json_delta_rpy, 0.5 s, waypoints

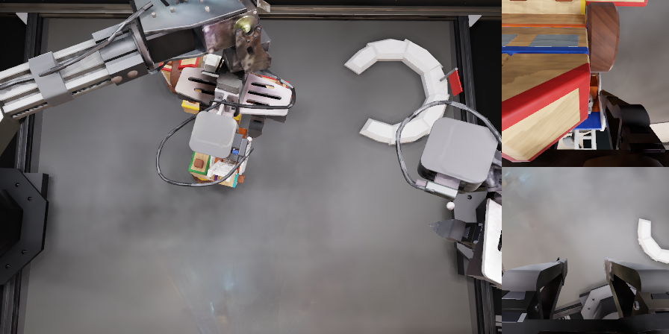R 17 -218 287, 2 25 -97, 92 -38 -8, 39. L 138 23 150, -39 7 -92, -23 -97 2, 39. Camera 3 0 712, 14 0 -99, 0 -100 0

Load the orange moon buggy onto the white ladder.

{"right": {"position": {"x": -0.1, "y": 0.0, "z": 0.0}, "rotation": {"roll": -0.1, "pitch": 0.0, "yaw": 0.0}}, "left": {"position": {"x": 18.6, "y": -4.1, "z": 42.3}, "rotation": {"roll": 1.4, "pitch": -1.2, "yaw": 3.3}, "grip": 0.82}}
